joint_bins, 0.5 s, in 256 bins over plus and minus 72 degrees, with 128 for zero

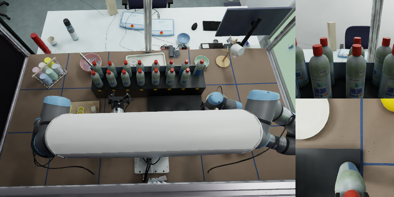R joints 29 -104 142 -88 109 159, 248 -383 213, 0 1 -100, -100 1 0, 39. L joints -3 -101 -137 -82 -21 -85, 394 206 340, 94 -1 -35, -1 -100 0, 87. Camera -149 16 1496, 39 0 -92, -3 -100 -1

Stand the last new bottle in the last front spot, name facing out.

143 140 137 103 137 89 0 128 128 128 128 128 128 255
